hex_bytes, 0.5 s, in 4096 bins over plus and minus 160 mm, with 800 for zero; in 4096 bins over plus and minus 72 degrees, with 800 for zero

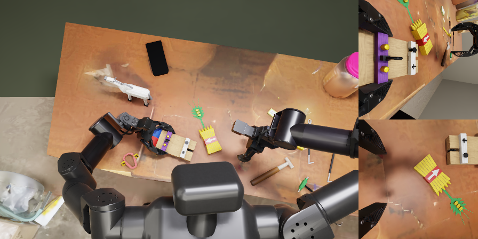R 284 1245 305, -22 97 9, 38 0 92, 101. L -21 1290 324, 81 51 -29, -34 0 -94, 92. Camera 1315, 1 95 32, 100 -1 0

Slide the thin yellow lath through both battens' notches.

6D08827B97FC7FE809052800800800800800800800
